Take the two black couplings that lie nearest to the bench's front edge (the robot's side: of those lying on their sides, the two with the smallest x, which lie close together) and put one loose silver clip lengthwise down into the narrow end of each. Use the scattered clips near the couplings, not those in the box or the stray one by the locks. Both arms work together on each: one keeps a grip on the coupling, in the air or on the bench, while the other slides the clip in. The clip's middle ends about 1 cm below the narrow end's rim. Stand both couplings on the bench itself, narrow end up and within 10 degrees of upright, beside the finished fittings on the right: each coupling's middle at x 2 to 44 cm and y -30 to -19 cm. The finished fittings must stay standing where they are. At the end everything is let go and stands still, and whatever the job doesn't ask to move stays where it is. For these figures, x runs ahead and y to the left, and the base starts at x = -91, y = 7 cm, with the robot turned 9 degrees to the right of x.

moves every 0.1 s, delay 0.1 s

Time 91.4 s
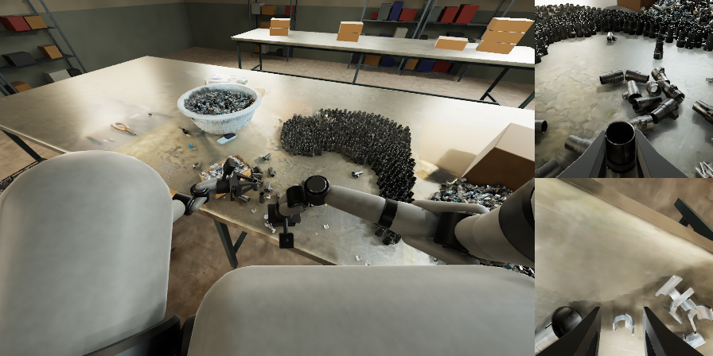C546 R513652337499599516400500498028e588577287 L490628368596514523523500403018e431576281

R500502500
R500502500
R500503500
R500503500
R500502500
R500500500
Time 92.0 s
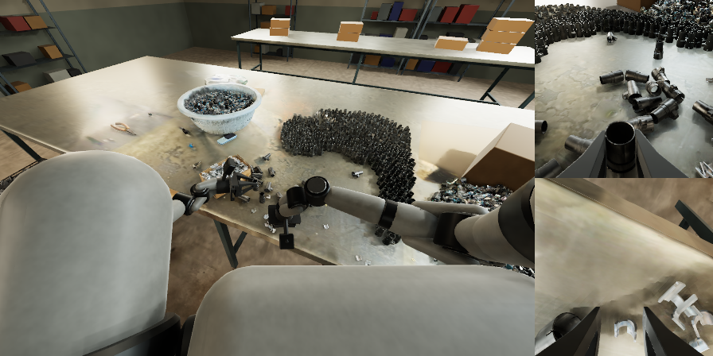C546 R514653337500599516400500498028e588577287 L490628368596514523523500403018e431576281

hold
R500499499
R500498499
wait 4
R498499502
R496499504
R497498503
R498499502
R499499502
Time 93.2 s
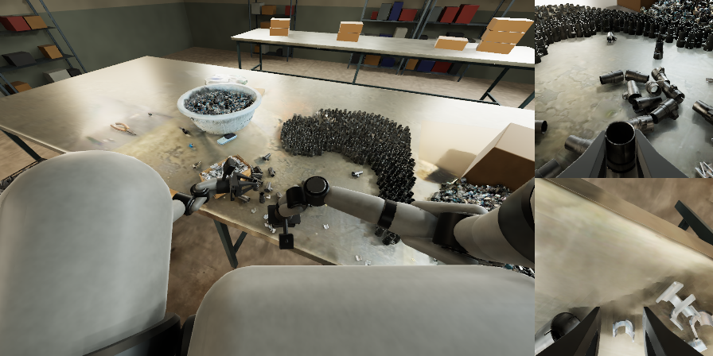C546 R513653337500599516400500498028e588577287 L490628368596514523523500403018e431576281

R499499502
R499498502
R499499502
R499499502
R499499502
R499499502500500500471
R499499502500500500471
R500499502500500500485
R501499501500500500487
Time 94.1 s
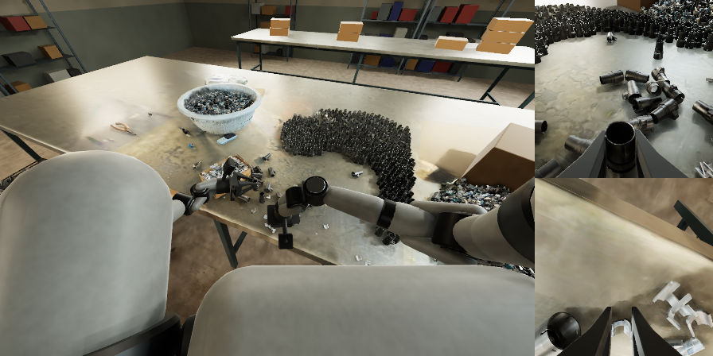C546 R513653337499599515400500498013e587577287 L490628368596514523523500403018e431576281

R501499501500500500487
R501499501500500500487
R503490500498510500490
R505480498496520499490
R512469497491530500490
R517466495487535501490
R526467496485537503490e521479498 L514500495
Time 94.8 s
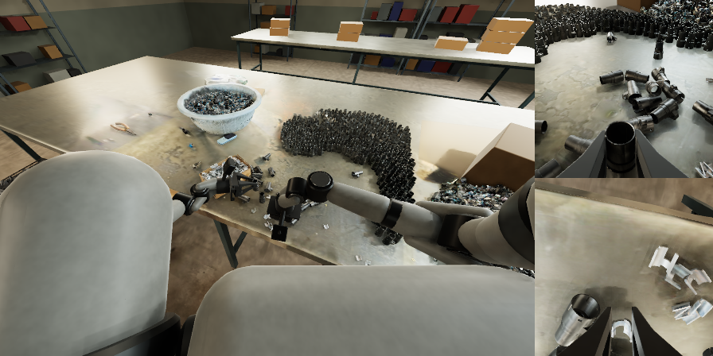C546 R516644337503600506405501530013e590576285 L490628368596514523523500403018e431576281

R526470493483535505490e524472499 L528500489
R532470497484534507490 L546502481
R532469499484534510490 L554505476
R534474495484533513490e531474482 L556505475
R533480489483533515490e532472478 L556503476
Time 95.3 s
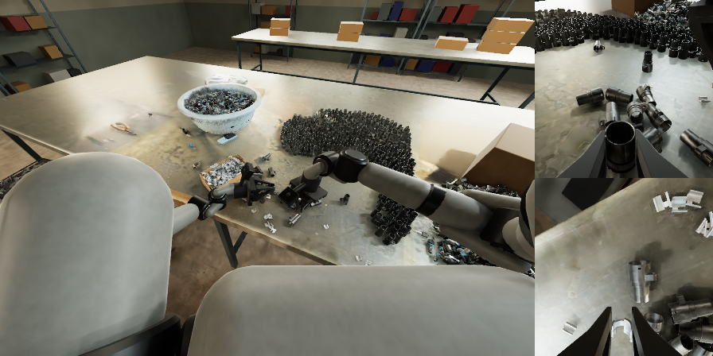C546 R529629336482596480441505580013e602567281 L509628361596514523524500403018e431577279

R536477496486533516490 L558502476
R536475500489533518490 L561500475499500499490
R535482493490532521490 L561501476
R535487490491531522490 L561501476
R537488492494530523490 L561500475
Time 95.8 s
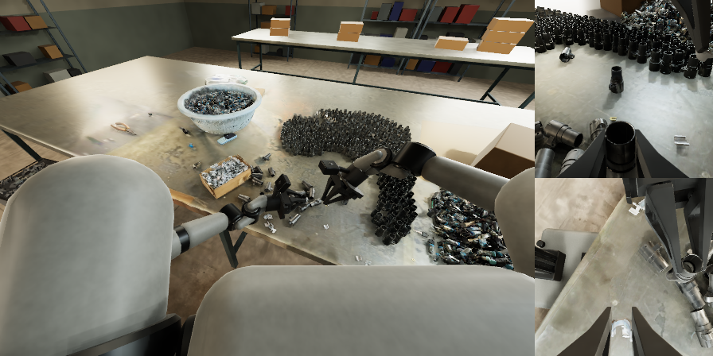C546 R545616336437576485492513599013e617555267 L536630349596515524524499403018e437582279

R537486494497531523490 L561498475
R537490495499529521490 L554498478
R538492498500527519490 L549497481
R523500502501522516490 L536498487
R508505507503517512490 L528499489
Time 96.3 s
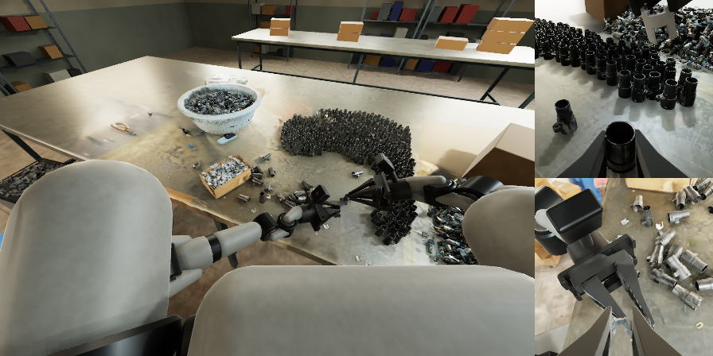C546 R563610336413543526538521590013e622535256 L563629338596513523524499403018e448590279

R497509505502509508490 L514497494
R496513500500503504490 L507493497
R497511499 L502491499
R497509499 L501493499
R497503500 L500497500
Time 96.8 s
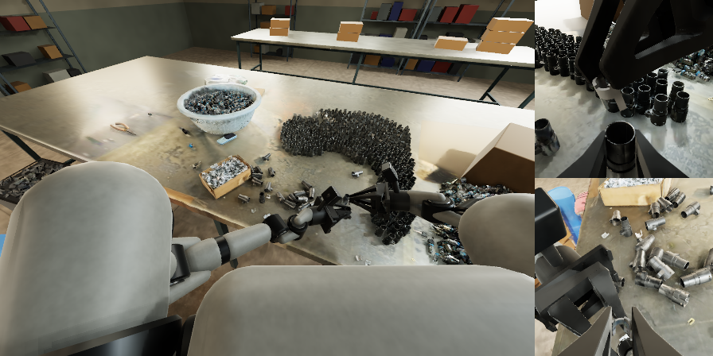C546 R563615338413535534543522587013e623539255 L566627336596513523524499403018e451591279

R498501499
hold
R498499499
R498499499
hold
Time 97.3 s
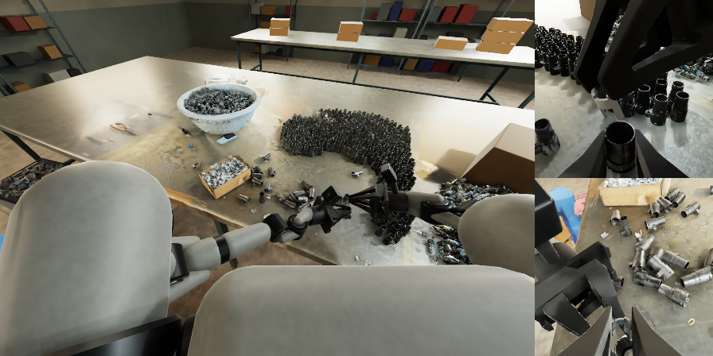C546 R563615338413535535544522587013e623541255 L566627336596514523524499403018e451591279

R498499499
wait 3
R500502499
R501504498
R501504498
R502504499
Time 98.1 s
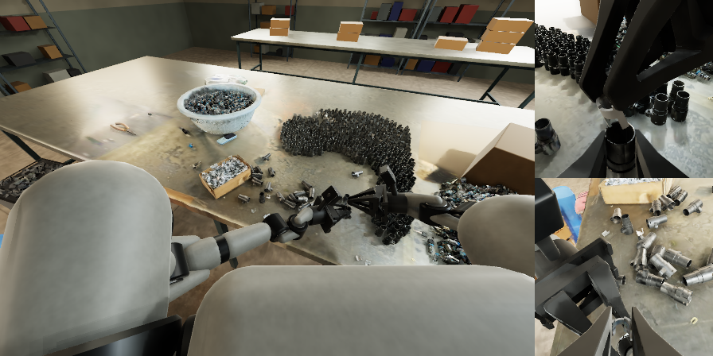C546 R562617337413535534543522587013e623542255 L566627336596514524524499403018e451591280

R501505500
R501506500
R501504500
hold
hold
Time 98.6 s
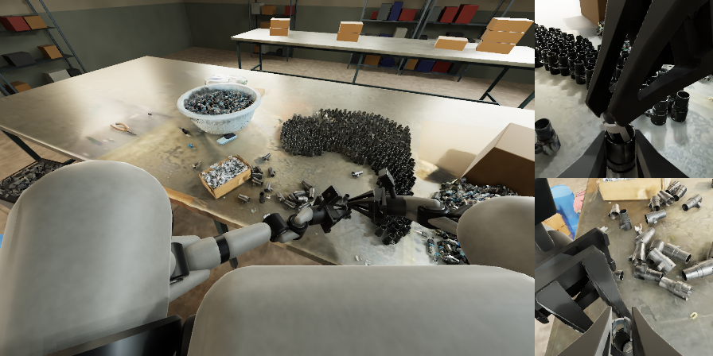C546 R563619337413535535544522587013e623544255 L566627336596514523524499403018e451591280

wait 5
R500500500
R500501501
R499502502
R499502502
R500502503
R501502503
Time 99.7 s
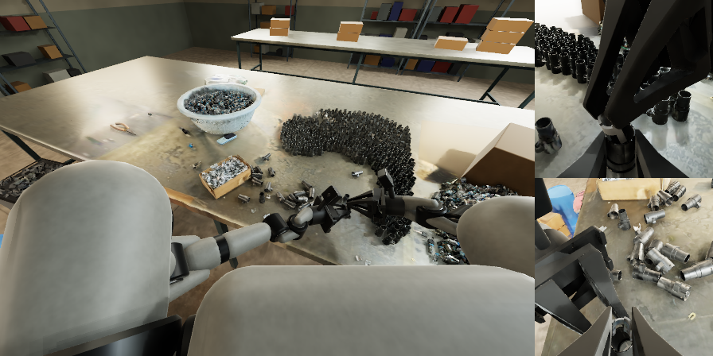C546 R563620338413535534543522588013e623546254 L566628336596514524525499403018e451591280

R501503502 L500498499
R501504501 L501498499
R502505499505501502490 L501498499
R502505497511501504490 L501498499
R502504498508501503490 L501497499
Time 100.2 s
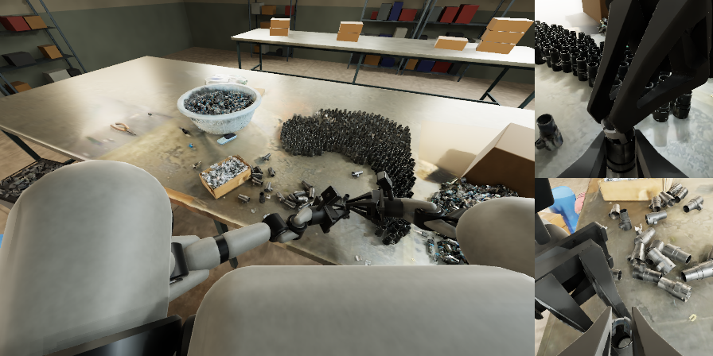C546 R563622337412531535542518589013e622549254 L566628336596515524525499403018e450591280

R501502500 L501498500
L501498500
L501498500
L501497501
L500497501
L501497500
L501498500
L501498500
R501499500500501500515 L501497500
R501499500500501500515 L500498500
R501499500500501500513
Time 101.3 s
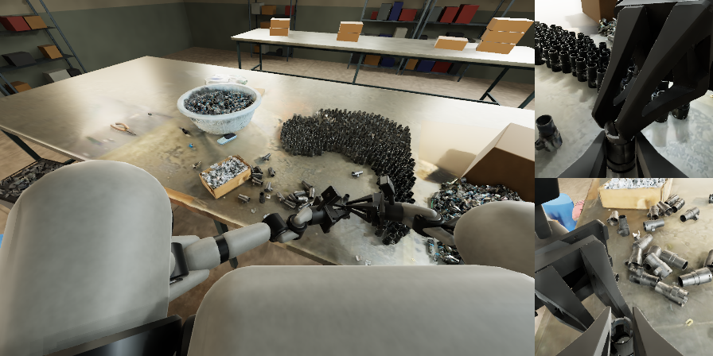C546 R563622338412528539544514589025e622552253 L566627336596514524524499403018e450591280

R499499497
R498499498
R499499498
R499499498
R507493495498493494500
R515487492495487487500
R530482496495481478500 L499500502
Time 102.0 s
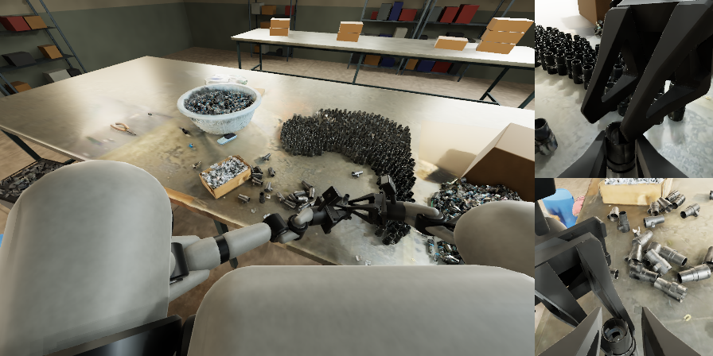C546 R565622336412533533539515591027e622549254 L567627335596514523523499403018e451591280

R540480501498478473500 L498500503
R547485508501477471500 L507501507
R550494510501478471500 L517503510499498501490
R546501512503479473500 L530504512499497501490
R542505513505478474500 L537507513499497501490
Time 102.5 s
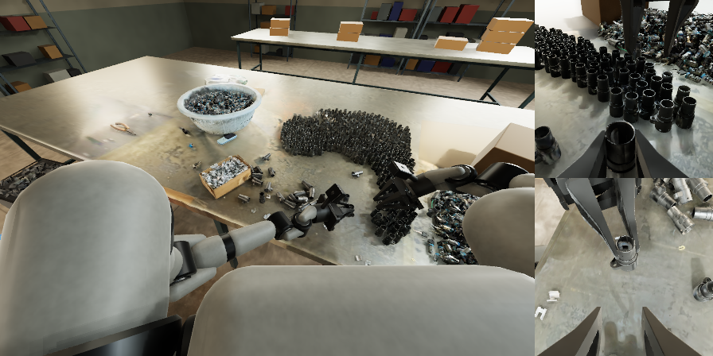C546 R586618336432573499506507600027e623538257 L571627339596514524525499403018e456592281

R536506514506481477500 L540510515499497501490
R529504515507484481500 L540510515499497501490
R520502512506487487500 L536514511499498501490
R516500510505490491500 L532518509500498500490
R508498507504495495500 L521520505
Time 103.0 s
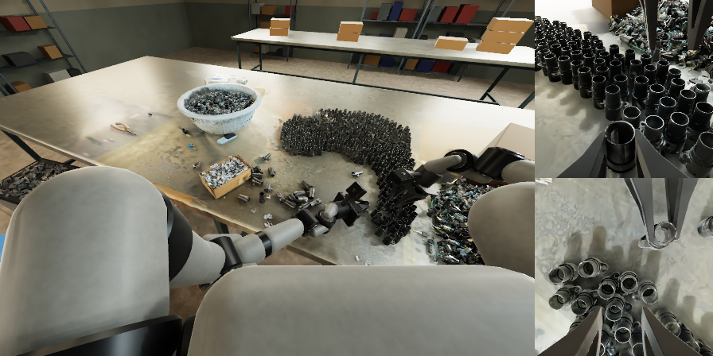C546 R602624340463592490478502598027e622547259 L588635347594517530531499405018e476594284

R502495506502499498500 L514519500499499500490
R501494505 L507515498
R501494505 L504512497
R501495504 L502509497
R501495504 L501508497
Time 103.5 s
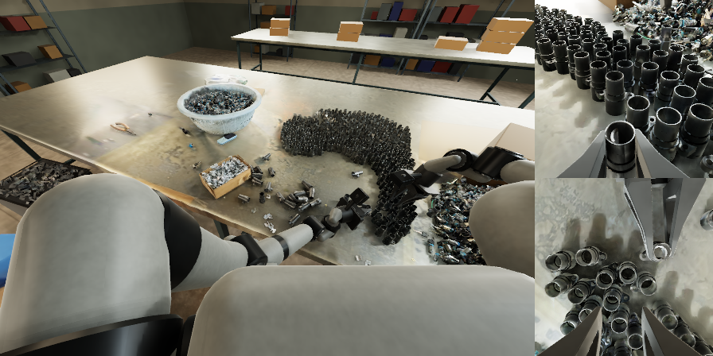C546 R604624340466594490476501597027e622549259 L593643348593517532533499406018e487594284

R501495504 L502505497
R500496503 L501504497
L501503497
L501502497
L500501498
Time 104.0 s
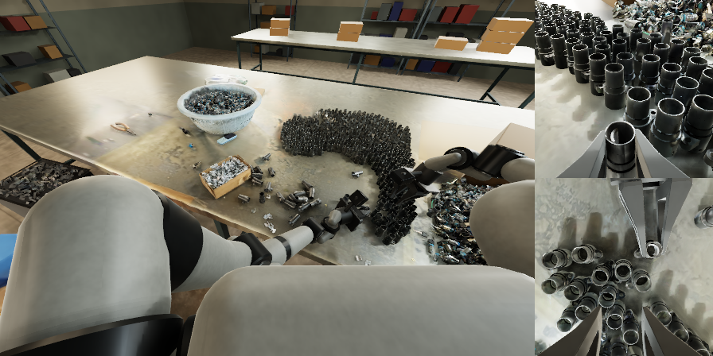C546 R604623342466594492476500597027e622549259 L593645348593517532533499406018e489593284

L500501497
L500502497
L500502498
hold
hold
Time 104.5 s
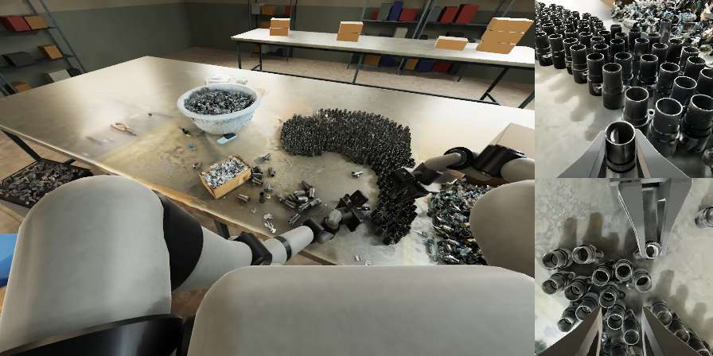C546 R604623341466594491476500597027e622549259 L593645348593517532532499405018e489593284

L500501499500500500516
L499501499499500500516
L499500499499500500514
hold
hold
hold
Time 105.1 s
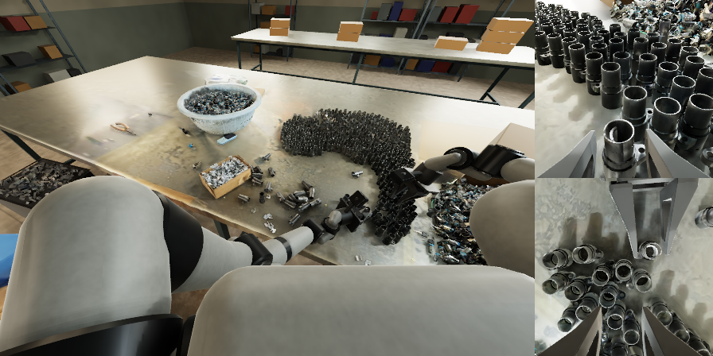C546 R604623341466594491476500597027e622549259 L593645348593517532532499405032e489594284

hold
L493487500497499508500
L486476499493497516500
L465468503490495524500
L448472507487493530500
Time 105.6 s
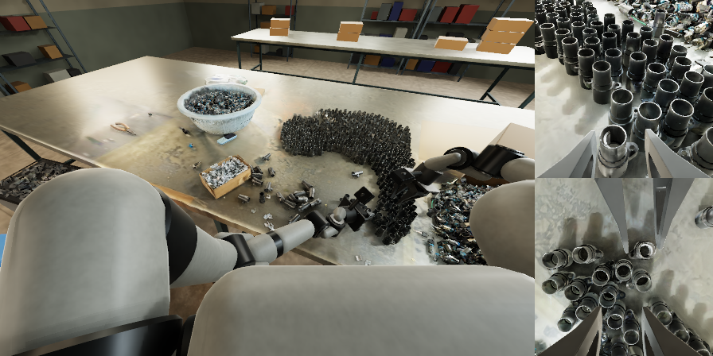C546 R604623341466594491476500597027e622549259 L590640345589534531535494407032e480593285

L440481504485493532500
L440486503484493531500
L440488505483493529500
L439489508482493529500
L442492506480493528500
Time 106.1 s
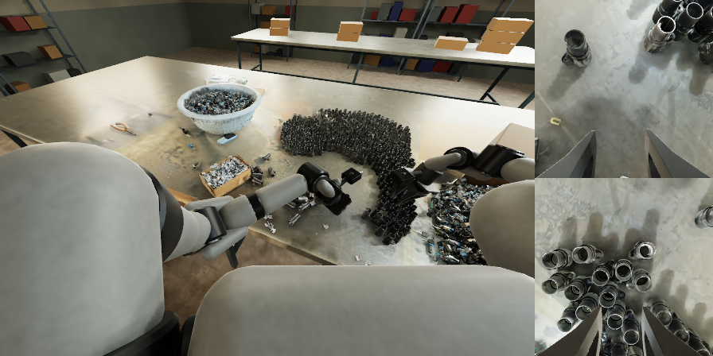C546 R604623341466594491476500597027e622549259 L560634345552583519550489414032e468581295

L448494503480493526500e525490512
L451500502479494524500e518467522
L455505501479494522500
L461508509484494520500
L475509511487495516500
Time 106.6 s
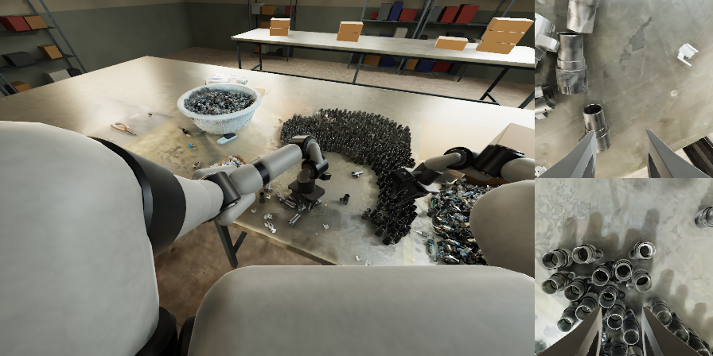C546 R604623341466594491476500597027e622549259 L531638345509598485566483427032e476568304

L494511503493499508500e541459506
L505508502e523480500
L508505501
L504506499
L503503500
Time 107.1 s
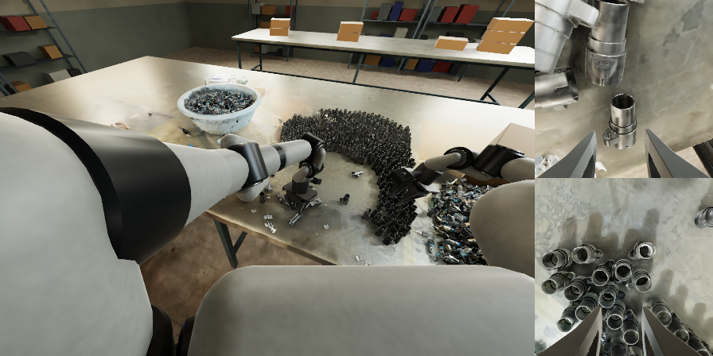C546 R604623341466594491476500597027e622549259 L526643345498597476570484431032e488554307

L503501500e505495499
L503500500e505495500
L504497502
L505495504
L504497503
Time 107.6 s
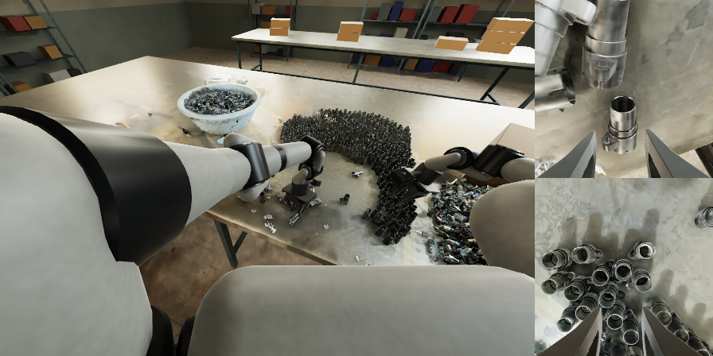C546 R604623341466594491476500597027e622549259 L526645344498597475570484431032e489554307

L502497503
L501498502
L501498501
hold
hold
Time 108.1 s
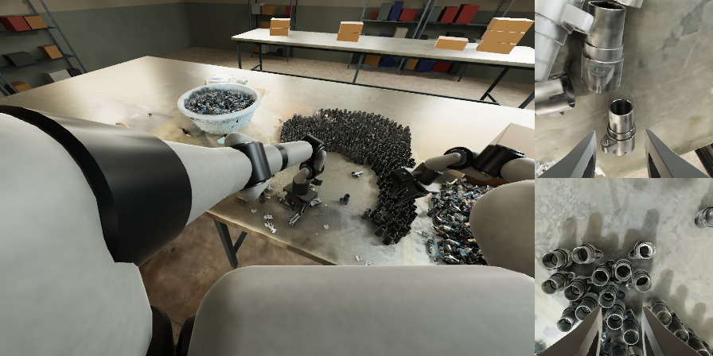C546 R604623341466594491476500597027e622549259 L527644345498597476570484430032e489553307

L500504498
L500509496
L499511495
L498509494e507497498
L498508496e509494498
L500505497
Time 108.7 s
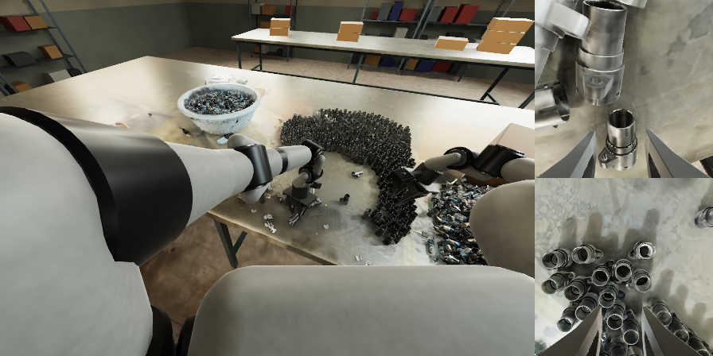C546 R604623341466594491476500597027e622549259 L526649344498597476570484431032e490554307

L501504498
L500507497
L499508496e508499498
L499507495e507499498
L501502496
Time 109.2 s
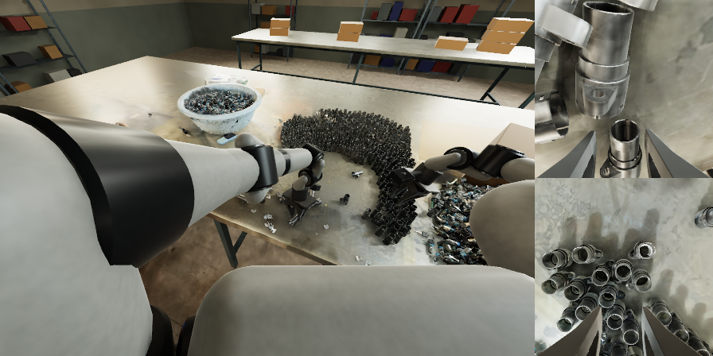C546 R604623341466594491476500597027e622549259 L526651344498597477570485430032e493553306

L502499499
hold
hold
hold
hold
R500499500501500501505 L499499500499500500468
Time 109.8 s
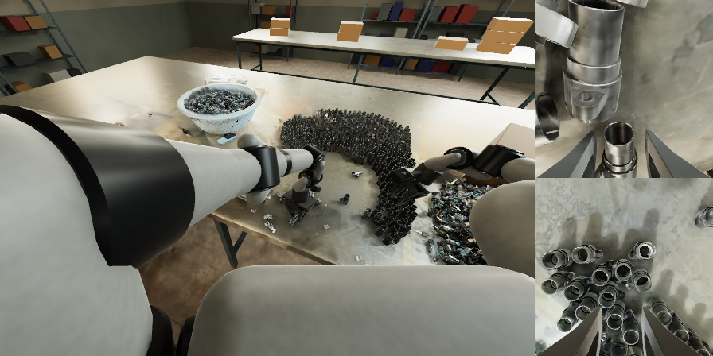C546 R604623341466594491476500597027e622549259 L527651343498597477570484430032e493553306

R500499500500500500505 L499499500499500500468
L500498500500500500481
L500499500500500500481
L500499500500500500481
hold
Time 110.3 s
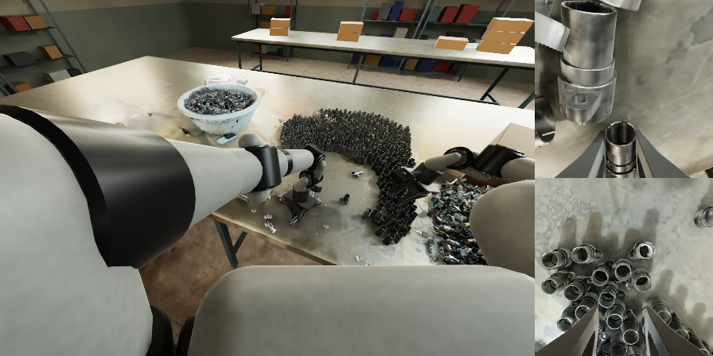C546 R604623342466594491476500597031e622549260 L528651343499597476570484430019e492553306

R492500509502493495500 L499493501507503494490
R485500518503486490500 L501486502515505487490
R463499516507476488500 L491478504522507480490e403495499
R450500509509470486500 L481477508525507476490
R447503496510468487500e497498506 L481475510525507473490
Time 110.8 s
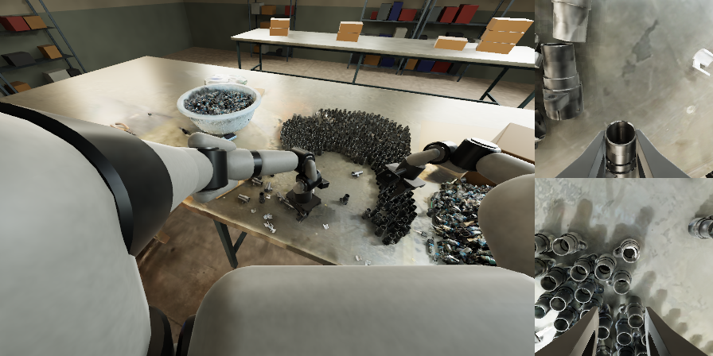C546 R596624346485598492454500589031e619555263 L533644343523597498558485420019e469553306

R451505488510468488500e499495502 L486474510524508472490
R456506483510467491500 L490477513522508471490
R458507482510467493500 L491481514520508470490
R458513478508466496500 L495487515517509468490
R456520473505465498500 L496493517515509468490
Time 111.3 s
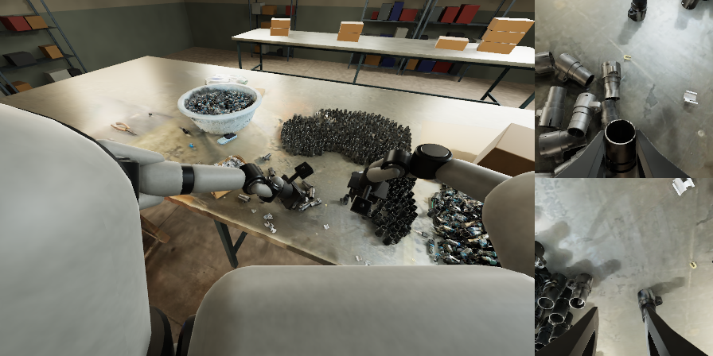C546 R573627340504600508412500548031e618557264 L532630352573563527538495408019e440552296

R459522477504466499500 L496499519513508471490e498547485
R460523480503467501500 L498505513509507475490e509551488
R469525487502473502500 L502509505505506480490
R476525492500477502500e486522507 L508507501503505485490
R489523498500488501500e489515505 L508502499502503492490
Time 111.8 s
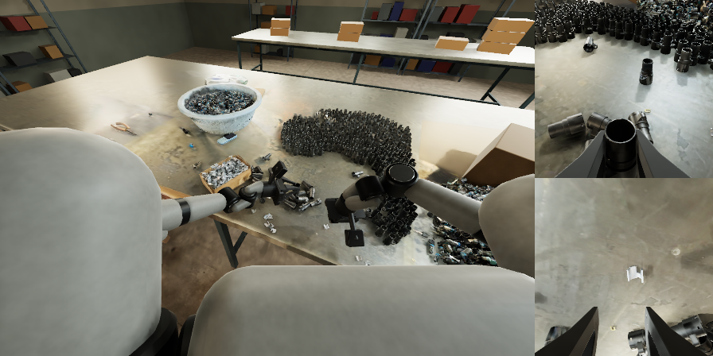C546 R556639331500599516400501493031e613568264 L529628362595520525526500403019e439570290

R494517502500496501500 L507500498500501497490
R498511504 L503500497
R499509500 L502500498
R498505498 L502500498
R499503498 L502500498
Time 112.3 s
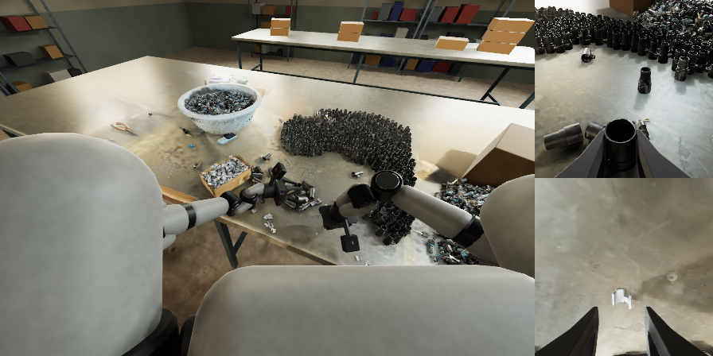C546 R553646332498599516401501486031e610574265 L530628362596515524525500403019e442574290

R499501498 L502500498
R499501498 L501500498
R499501498
R500501498
R500501498
hold
